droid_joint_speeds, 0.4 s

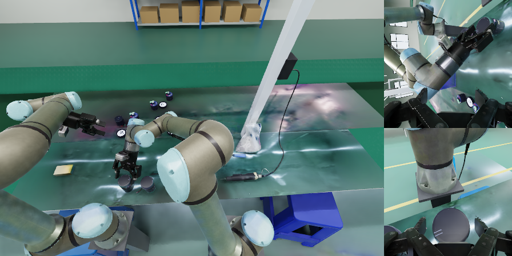R joints 132 -57 91 -97 -53 52, 203 285 85, -68 22 -70, 31 95 0, 87. L joints 114 -84 106 -68 -146 54, 381 376 276, -3 -91 -42, 8 41 -91, 87. Camera -120 -63 926, 63 2 -77, 4 -100 1

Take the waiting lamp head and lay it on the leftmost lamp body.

[0.00, -0.08, -0.06, 0.13, 0.00, 0.00, 0.00, 0.00, 0.00, 0.00, 0.00, 0.00, 0.00, 0.00]
